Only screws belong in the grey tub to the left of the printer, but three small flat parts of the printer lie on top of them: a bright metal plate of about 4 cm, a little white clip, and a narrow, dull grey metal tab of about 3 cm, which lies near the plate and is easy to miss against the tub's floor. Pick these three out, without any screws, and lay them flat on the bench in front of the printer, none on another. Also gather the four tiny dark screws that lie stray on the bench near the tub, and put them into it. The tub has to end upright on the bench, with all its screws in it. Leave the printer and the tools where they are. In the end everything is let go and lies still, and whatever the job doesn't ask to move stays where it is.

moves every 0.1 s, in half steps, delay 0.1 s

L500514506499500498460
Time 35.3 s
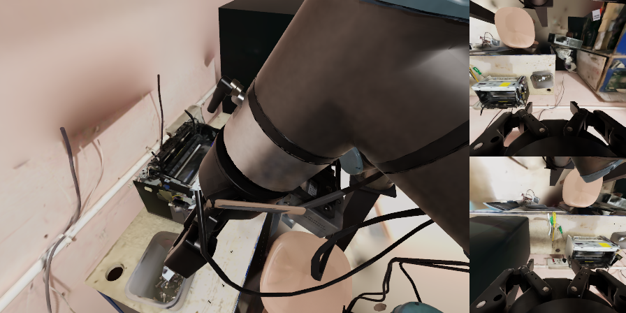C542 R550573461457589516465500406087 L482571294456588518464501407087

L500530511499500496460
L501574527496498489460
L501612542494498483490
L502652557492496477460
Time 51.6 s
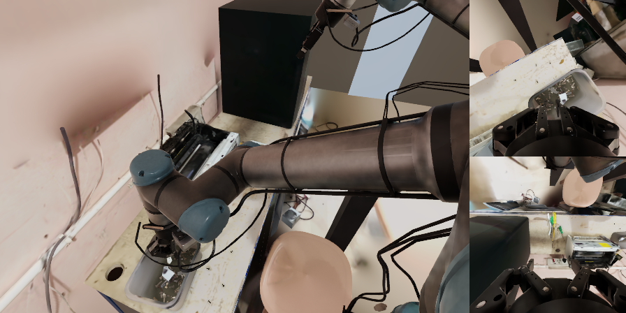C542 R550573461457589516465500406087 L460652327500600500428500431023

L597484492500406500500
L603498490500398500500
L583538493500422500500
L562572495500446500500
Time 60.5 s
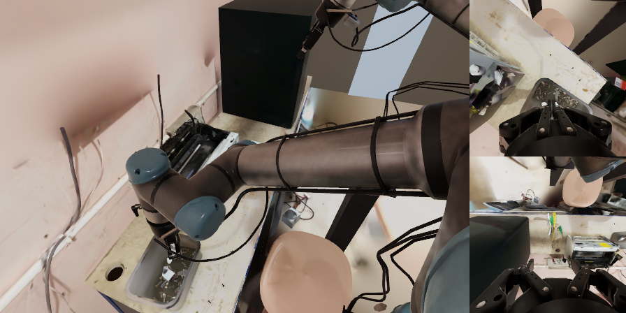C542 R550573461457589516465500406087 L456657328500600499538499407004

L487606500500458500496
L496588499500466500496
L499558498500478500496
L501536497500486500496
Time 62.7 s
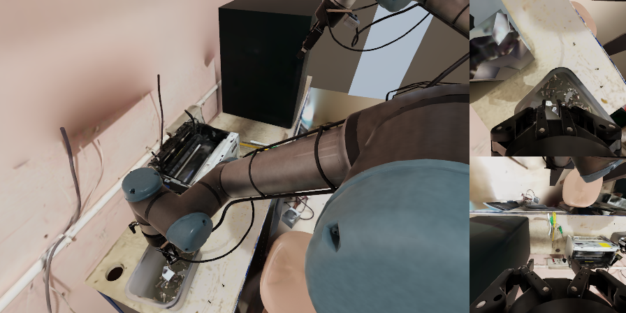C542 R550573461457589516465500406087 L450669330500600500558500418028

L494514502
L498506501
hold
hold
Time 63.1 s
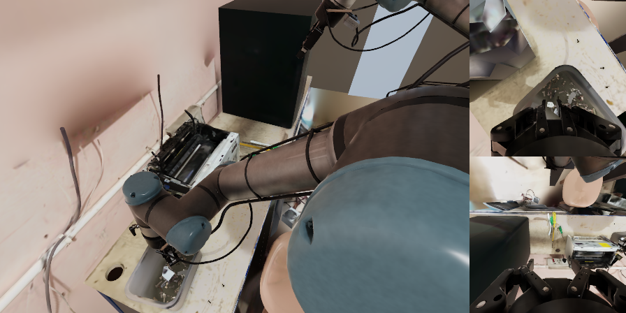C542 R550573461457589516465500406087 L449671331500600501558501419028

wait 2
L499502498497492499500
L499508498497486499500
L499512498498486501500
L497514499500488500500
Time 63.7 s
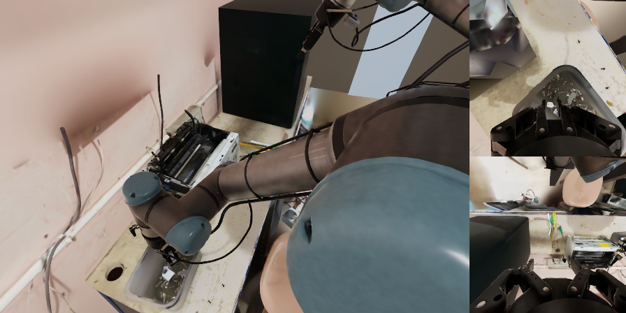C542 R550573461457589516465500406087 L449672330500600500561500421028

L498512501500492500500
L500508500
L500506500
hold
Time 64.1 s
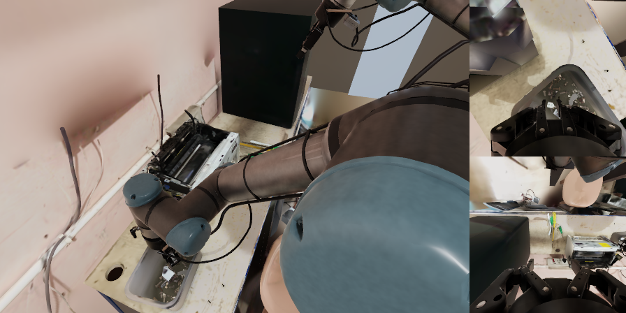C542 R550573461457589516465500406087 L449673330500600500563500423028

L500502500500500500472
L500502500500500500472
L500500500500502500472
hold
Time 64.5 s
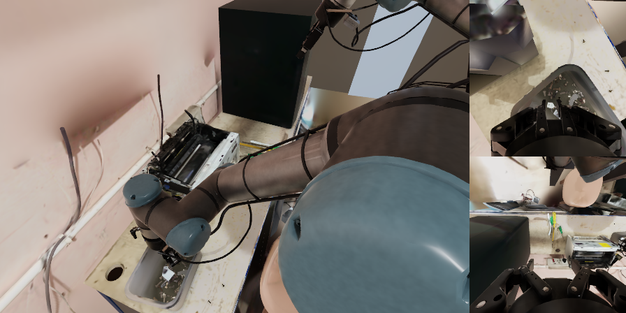C542 R550573461457589516465500406087 L449673330500600500564500423018

L502500499500502500482
L502500499500500500483
L502490499500500500483
L500482500500500500483
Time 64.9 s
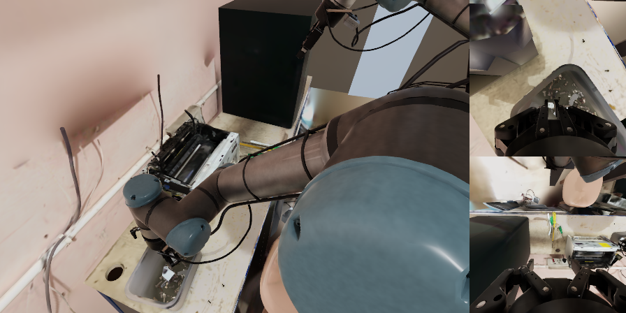C542 R550573461457589516465500406087 L449673330500600500563500422017

L500470500
L498458501
L496458501
L498460501
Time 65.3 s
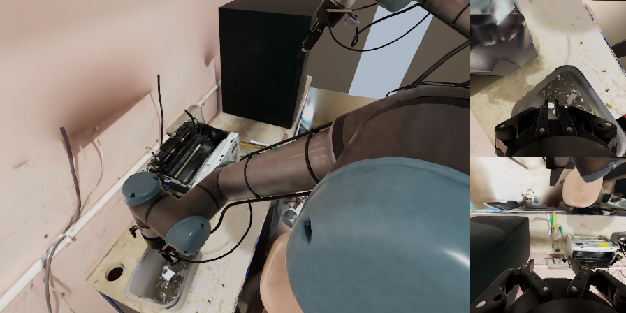C542 R550573461457589516465500406087 L449670330500600500563500422017

L498470501
L499478503
L499486503
L499490503
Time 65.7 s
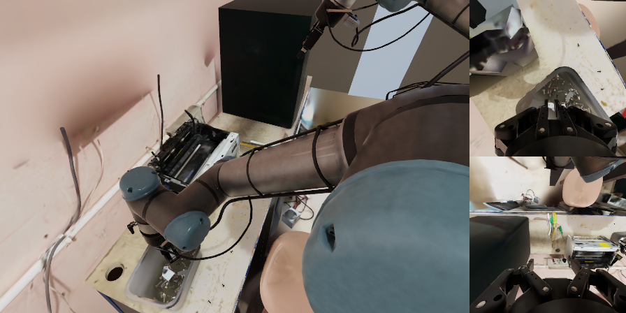C542 R550573461457589516465500406087 L450667330500600500563500422017

L497492503
L497494503
L497496503
L498496501
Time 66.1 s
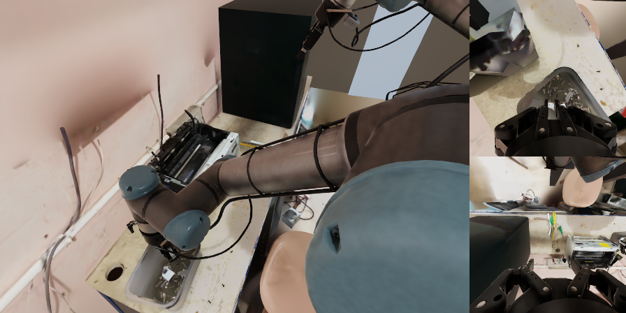C542 R550573461457589516465500406087 L449667330500600500563500422017

hold
hold
hold
hold
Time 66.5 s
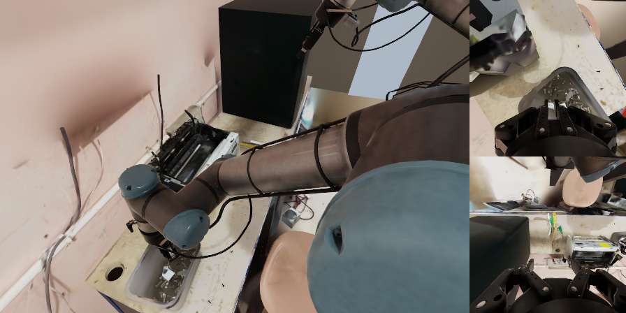C542 R550573461457589516465500406087 L449666330500600500563500422017

hold
L506492500
L513482500
L536454500
L557430498
L593414492
L624406485
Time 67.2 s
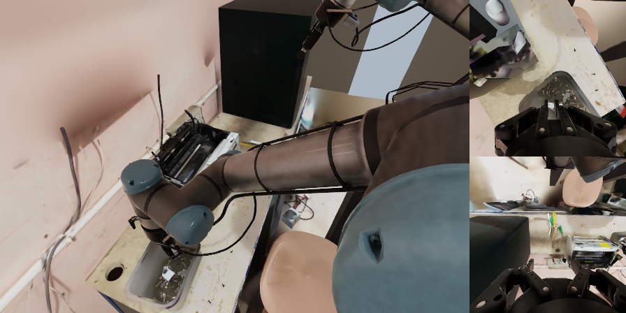C542 R550573461457589516465500406087 L454660330500600500563500423017

L654430478
L674456475
L671492502
L664520530
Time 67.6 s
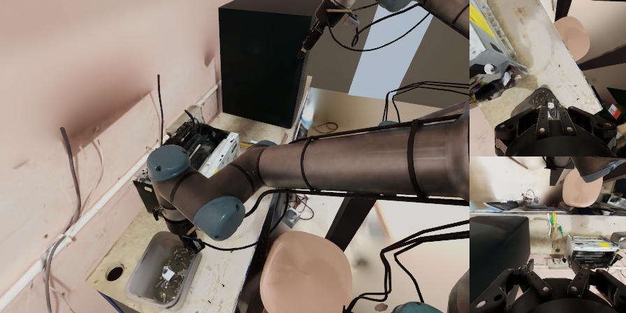C542 R550573461457589516465500406087 L472652328500600500563500423017

L635544579
L611560617
L589570644
L573578661
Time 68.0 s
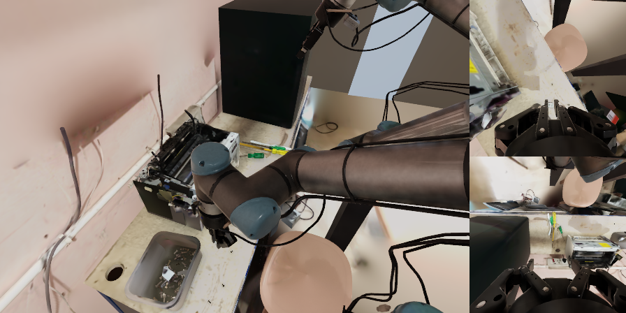C542 R550573461457589516465500406087 L487657338500600500563500423017

L560580646
L547580630
L533576590
L521574558
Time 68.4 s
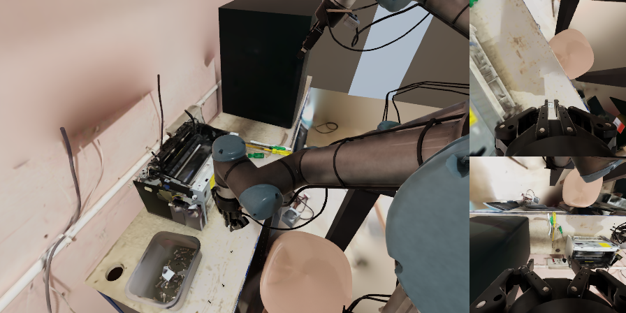C542 R550573461457589516465500406087 L494666355500600500563500422017

L512564532
L505556515
L504540505
L503526501
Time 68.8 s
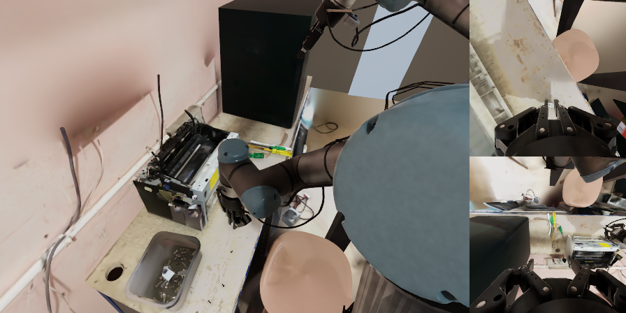C542 R550573461457589516465500406087 L495673359500600500563500423017

L502516499498500501514
L502510499498500501511
L500506500498500501511
L500504500500500500511
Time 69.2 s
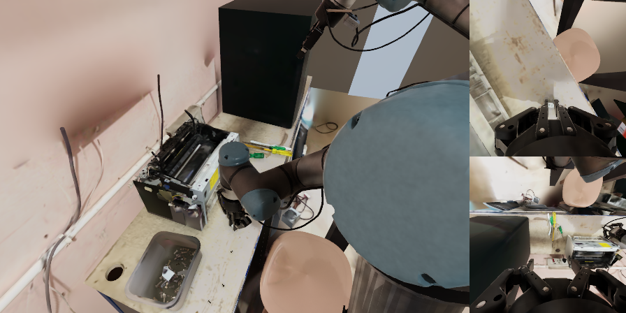C542 R550573461457589516465500406087 L496675359500600500563500423018

L500502500500500500510
hold
hold
hold
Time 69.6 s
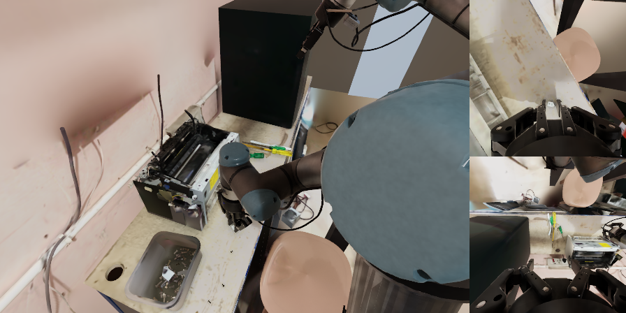C542 R550573461457589516465500406087 L496675359500600500563500423028

hold
L500484500
L500468500
L498442482
L497418467
L491428422500500500494
L489446381500500500494
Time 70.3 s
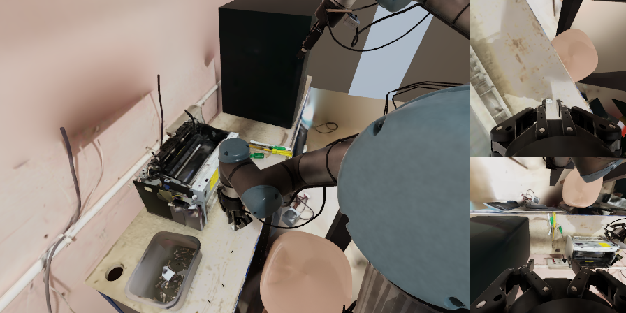C542 R550573461457589516465500406087 L495668357500600500563500423028

L488492374500500500494
L490534378
L492556414
L495564444
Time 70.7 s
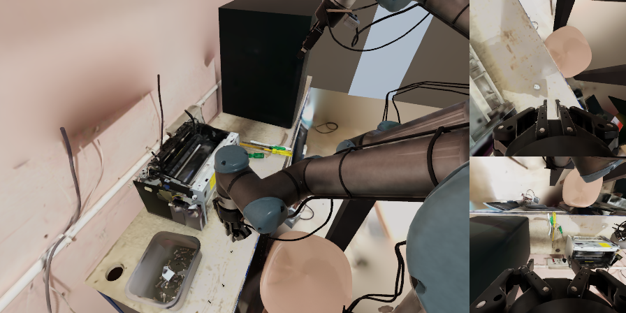C542 R550573461457589516465500406087 L494668342500600500563500422022

L497550469
L499536485
L500520494
L501510496
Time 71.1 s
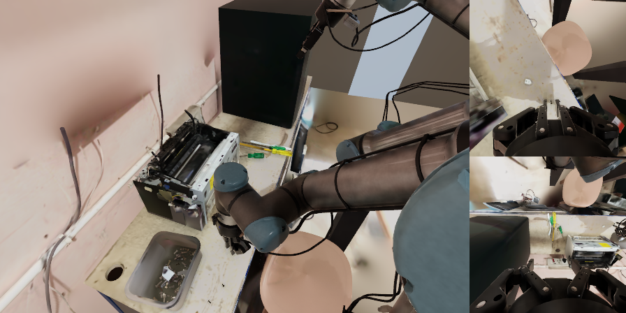C542 R550573461457589516465500406087 L494674339500600500563500422022

L499504498
hold
hold
hold
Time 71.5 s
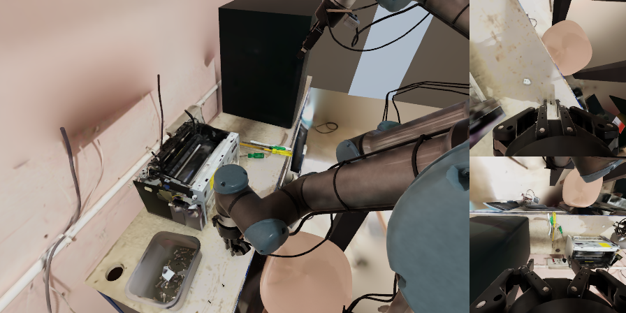C542 R550573461457589516465500406087 L494674338500600500563500423022

L500506500
L502510499
L502514499500500500495
L502514499500500500495
L501510502500500500495
L501506502
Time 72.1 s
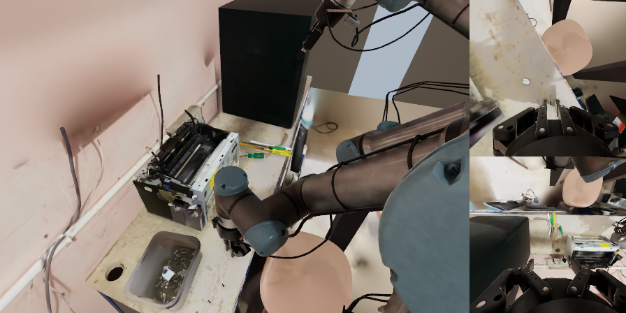C542 R550573461457589516465500406087 L494676338500600500563500423019

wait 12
L500502500
hold
hold
hold
hold
hold
hold
hold
L499500498
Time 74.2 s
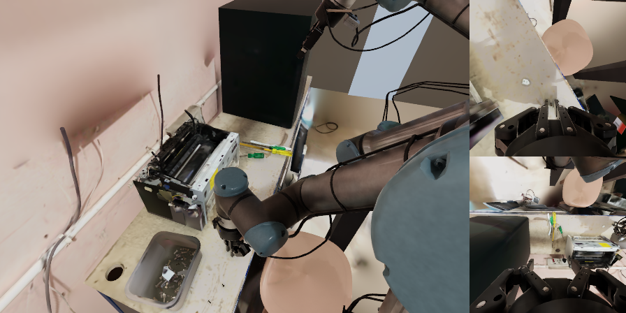C542 R550573461457589516465500406087 L494676339500600500563500422017

L499498498
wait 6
L500498500500500500483
L500498500500500500483
L500498500500500500483
hold
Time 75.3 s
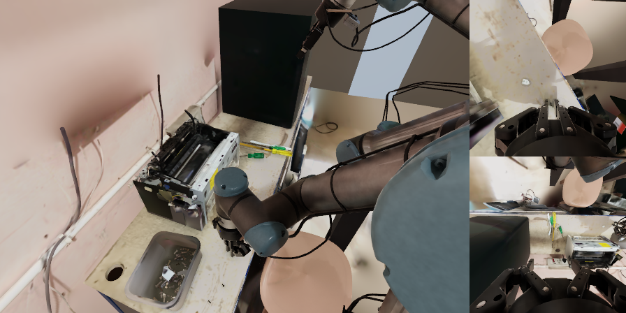C542 R550573461457589516465500406087 L494676339500600500563500422008

L500498500500500500492
hold
L500494500
L500490500
L500488500
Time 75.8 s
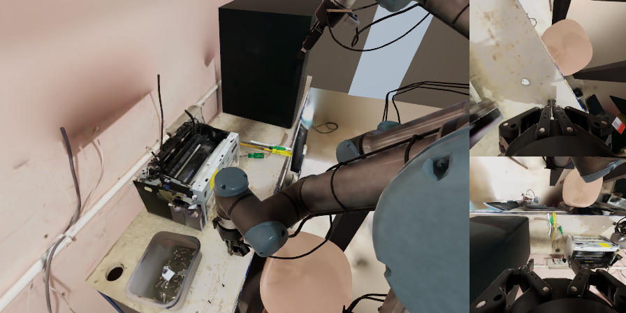C542 R550573461457589516465500406087 L494676338500600500563500422004

L498488501
L498490501
L498494501
L498496501
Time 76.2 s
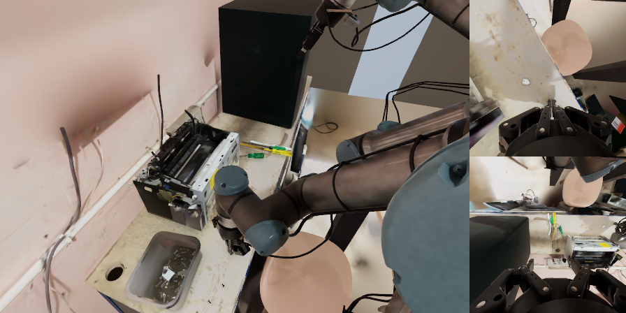C542 R550573461457589516465500406087 L494675338500600500563500422004

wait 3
L500488500
L500478500
L500446500
L500416500
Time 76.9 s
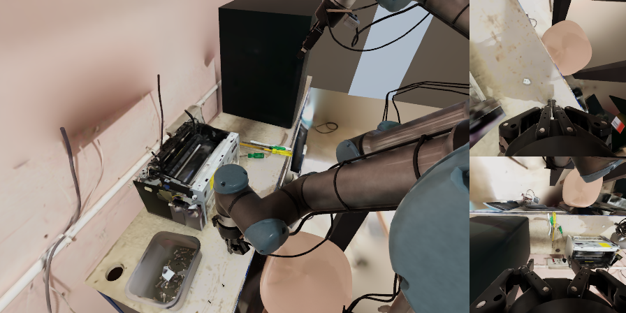C542 R550573461457589516465500406087 L494673338500600500563500422004

L495390498
L492372495
L466388476500522500496
L443408461500546500496
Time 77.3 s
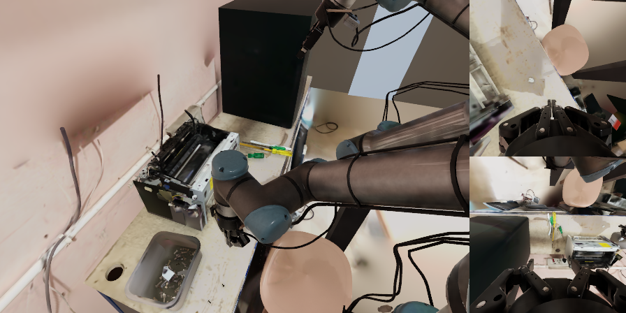C542 R550573461457589516465500406087 L493660338500600500563500422004

L409440437500572500496
L382464422500592500496
L363482409500606500496
L351494401500614500496
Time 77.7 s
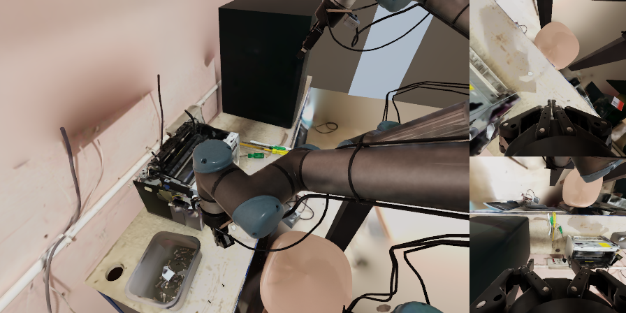C542 R550573461457589516465500406087 L482652331500600500536500407004

L351502401499616498496
L356510403499614498496
L383538419499590498496
L409566437500568500496
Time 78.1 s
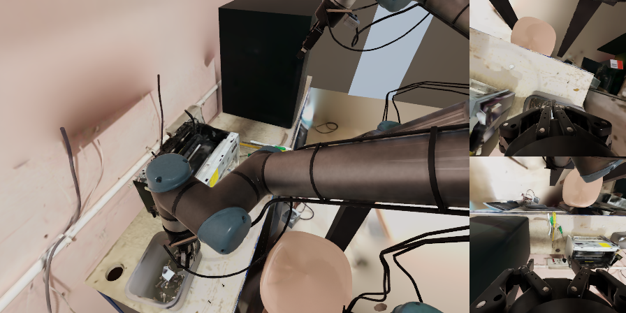C542 R550573461457589516465500406087 L464653319500600500490500401004

L440594458500542500496
L466614476500524500496
L483606487500512500496
L493592492
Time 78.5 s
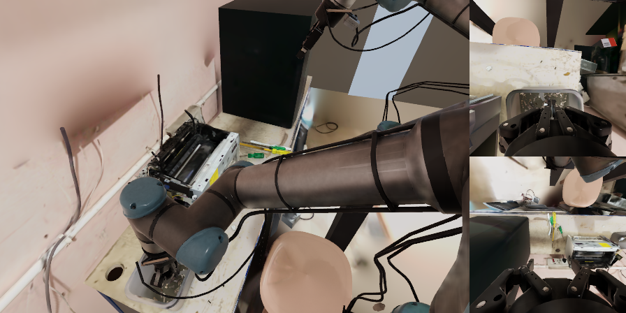C542 R550573461457589516465500406087 L457663315500600500473500404004

L499564496
L501542497
L501524497500500500532
L502514499500500500532
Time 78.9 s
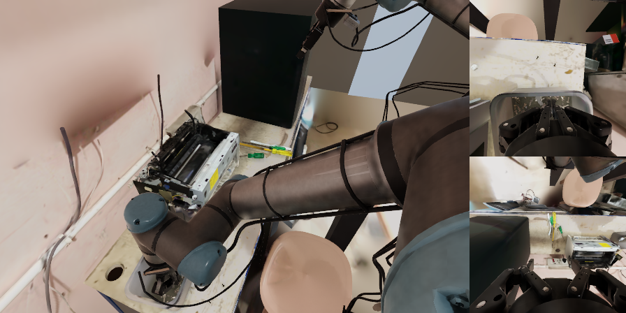C542 R550573461457589516465500406087 L456670314500600500472500404004

L502508499500500500532
L502506499499500498532
L504506499499500498524
L502504499499500498509
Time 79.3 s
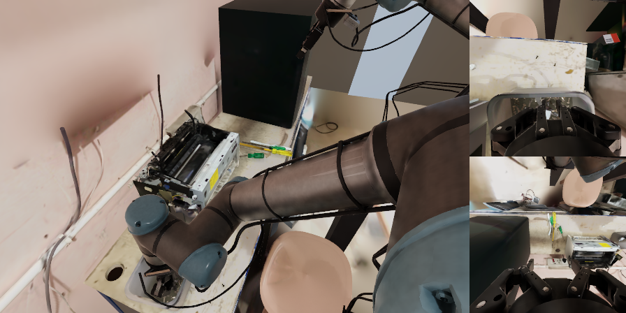C542 R550573461457589516465500406087 L456671314500600500472500404036

hold
hold
hold
hold
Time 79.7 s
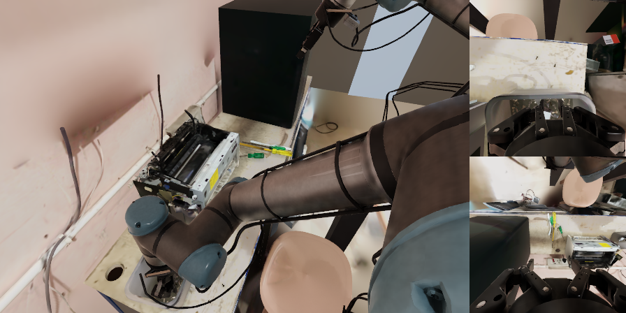C542 R550573461457589516465500406087 L457671314501600500472500404036

hold
L500484500
L500470500
L494456506501508502500
L487442511501514502500
L470452528501538502500
L454466542501558502500
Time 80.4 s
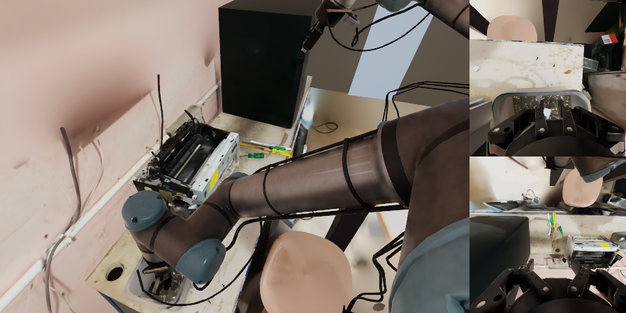C542 R550573461457589516465500406087 L456666315501600500468500405036

L452494543500560500500
L455522540500556500500
L470540528500540500500
L481552518500524500500
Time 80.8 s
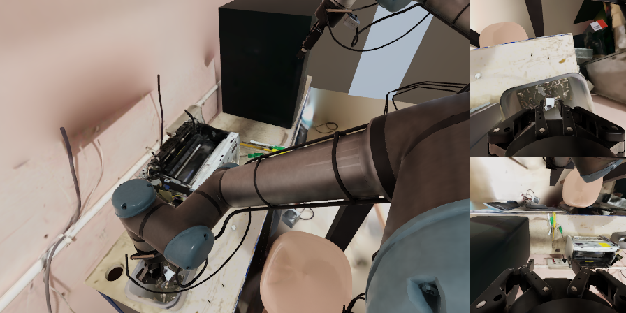C542 R550573461457589516465500406087 L450666320501600500447500415036

L490542512500514500500
L496530506500506500500
L499518504
L501510502
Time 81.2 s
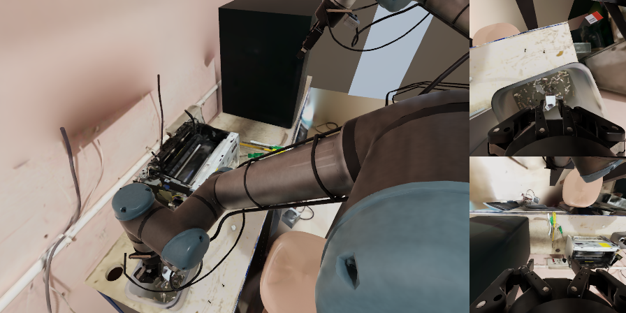C542 R550573461457589516465500406087 L449670321500600500442501418036

L501506502
L503504501
hold
hold
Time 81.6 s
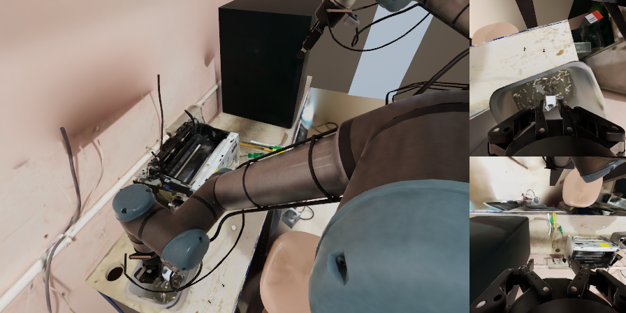C542 R550573461457589516465500406087 L449671321500600500442501418036

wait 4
L498504501
L498508501
L498512501
L497514499
L497512499
L499508498
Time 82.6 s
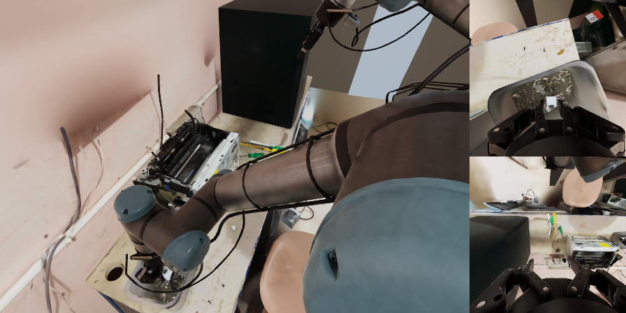C542 R550573461457589516465500406087 L449673321500600500442501419036

L499504498
hold
L499502498500502500464
L499502498500502500464
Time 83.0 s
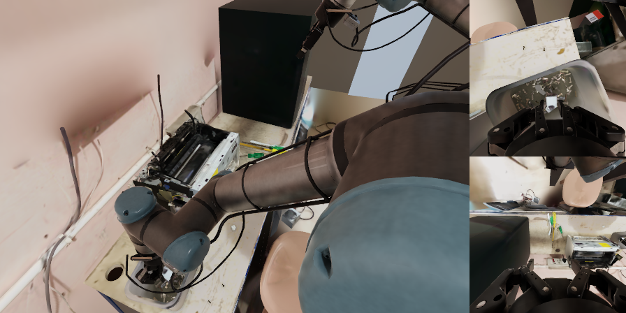C542 R550573461457589516465500406087 L449673321500600500442501419036

L499500498500502500464
hold
L500500500500500500473
L500500500500500500475
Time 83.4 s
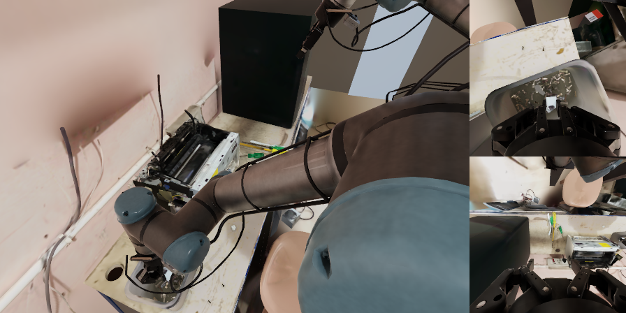C542 R550573461457589516465500406087 L449673321500600500441501419026

L500490500500500500475
L501482502500500500475
L500470500
L499458503
L497458503
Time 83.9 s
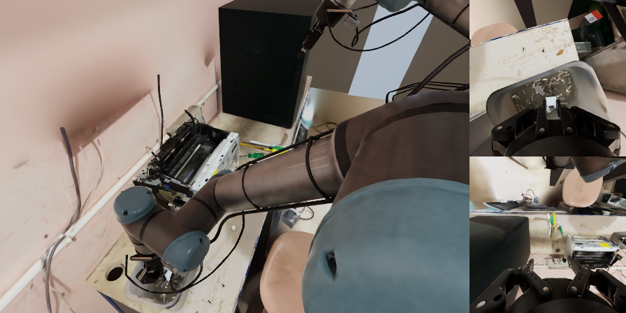C542 R550573461457589516465500406087 L449671321501600500441501419026

L499460503
L499470503
L499478503
L499486503
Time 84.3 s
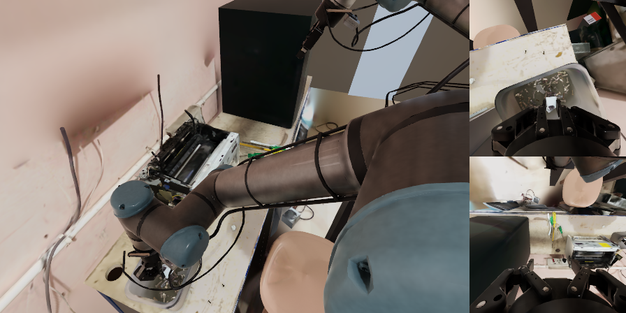C542 R550573461457589516465500406087 L449668321501600500441501419026

L497490503
L499494503
L499496503
hold
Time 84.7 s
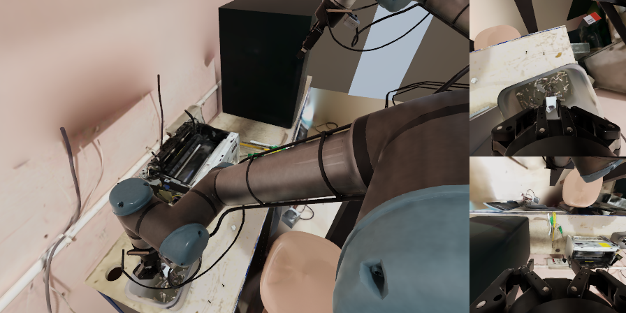C542 R550573461457589516465500406087 L449666321501600500441501419026

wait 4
L504490499
L508478499
L527446505500498500490
L546416511
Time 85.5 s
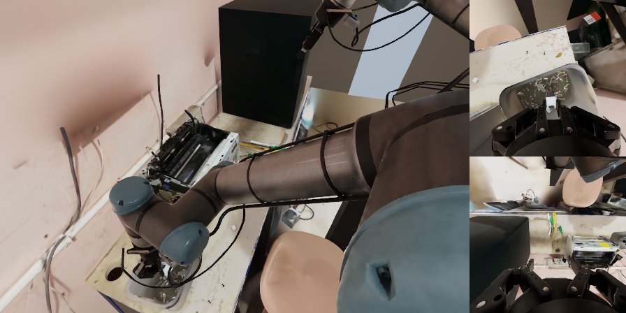C542 R550573461457589516465500406087 L449665321500600500441501419026

L583412536498494501490
L616416556498492501490
L644440580498490501490
L661464597500488500490
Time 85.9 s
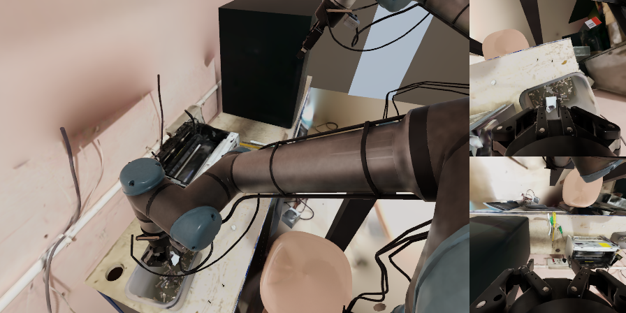C542 R550573461457589516465500406087 L459654326500600500443500418026

L663490615500488500490
L662508628500490500490
L650528643500494500490
L639540654
